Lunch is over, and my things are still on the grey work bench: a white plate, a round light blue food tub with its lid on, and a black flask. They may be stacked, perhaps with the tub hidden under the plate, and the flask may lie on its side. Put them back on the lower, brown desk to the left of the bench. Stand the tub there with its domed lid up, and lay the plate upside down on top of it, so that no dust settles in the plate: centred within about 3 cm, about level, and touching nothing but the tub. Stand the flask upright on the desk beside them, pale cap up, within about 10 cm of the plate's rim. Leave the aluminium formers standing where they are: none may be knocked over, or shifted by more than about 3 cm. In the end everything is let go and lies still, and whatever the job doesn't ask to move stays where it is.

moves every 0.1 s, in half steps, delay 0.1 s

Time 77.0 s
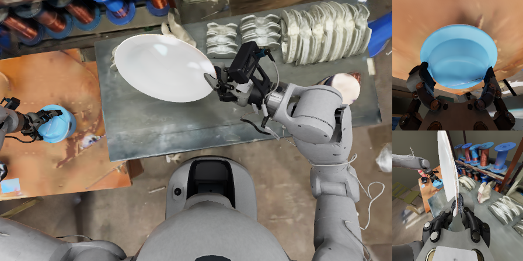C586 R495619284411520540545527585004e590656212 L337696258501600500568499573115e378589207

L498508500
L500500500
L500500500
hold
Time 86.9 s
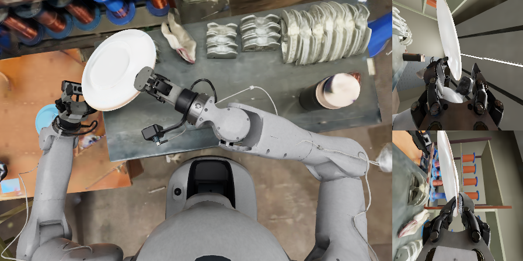C586 R455617283411501546501400505004e583641230 L417629279568453556441419504060e380637169

L508496505498502500460
L504498502498502500460
L502500500500500500460
L500500500500500500472
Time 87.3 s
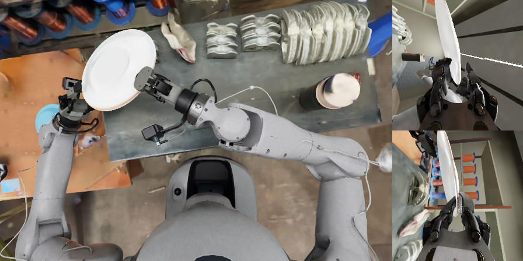C586 R455617283411501546501400505004e583641230 L419628281569454555441419505022e380637170

L500500500500500500485
hold
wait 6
R500498500500500500533
R500498500500500500533
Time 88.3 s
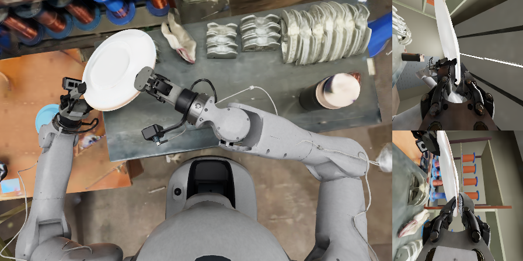C586 R455617283411501546501400504008e583641230 L419628281569454555442419505004e380637170

R500500502500500498524
R500504502500500498506
hold
R500504502
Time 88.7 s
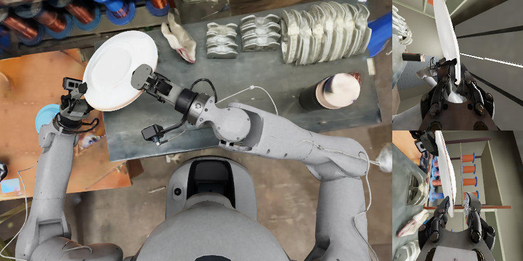C586 R455616283411501546501400504036e583640230 L419628281569454555442419506004e380637170

hold
R510502493500500500524
R521502489500500500524
R527502486498500500514
R529502490
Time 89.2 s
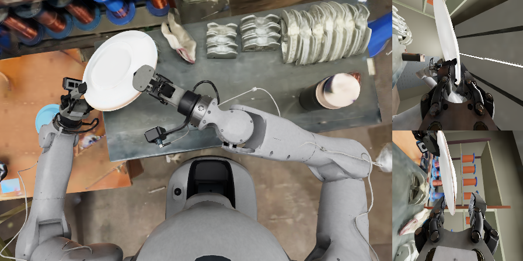C586 R457617282411501546501400504059e585641229 L419628281569454556442419506004e380637170

R529504490
R529504490498500502500
R529504488
R529504488498502502500
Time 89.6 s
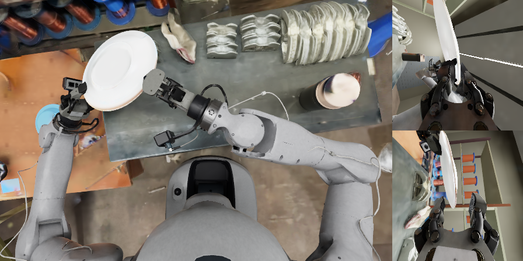C586 R463617280411501546502400505059e590641226 L419628281569454556442419506004e380637170

R529504488
R525502488498500502500
R527504490496500502500 L498502498
R529506490494502504500 L496502496500498502496
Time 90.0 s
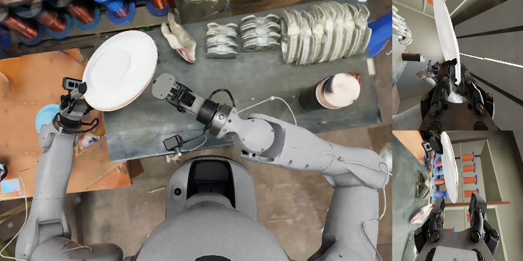C586 R468618277411501546503400507059e596642222 L419628280569454555441419506004e380637170

R529506490496502504500 L494504496500496502496
R529508490496500504500 L494502496500496502496
R529506490494500504500 L494502496498496502496
R530508492494502504500 L494502496
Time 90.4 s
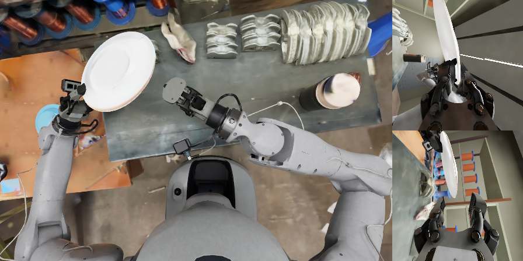C586 R474619275412499547507401511059e601642218 L417629280568455558442419504004e380636168

R529506490 L496502496500496502496
R522506493496500502500 L498502496
R522506493496500502500 L496502494500496502496
R525506490496502504500 L492504493500494504496
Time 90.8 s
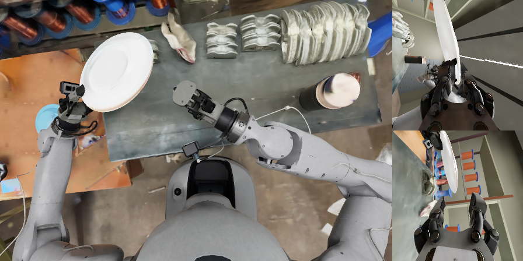C586 R479620273412498547509401513059e606642214 L416630279567455560443418503004e379635166

R529508490494502504500 L490506493498494504496
R529508490494502504500 L490506493498494504496
R530508492494502504500 L490504493500492504496
R527510490494500504500e529484476 L490506493500492502496
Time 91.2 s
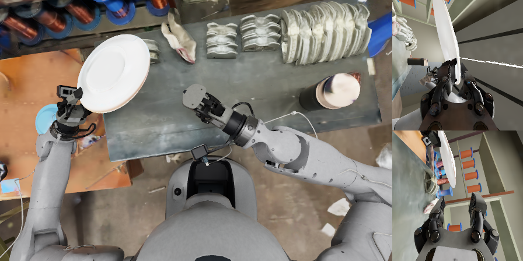C586 R484621271412497548512402516059e610641210 L414631278565457563444417501004e379634164

R529508490496500504500e529482476 L490506493498494502496
R525510490496500502500 L492506493498494502496
R526508492494502502500 L492504493500494504496
R528506492494502504500 L490506493500494504496
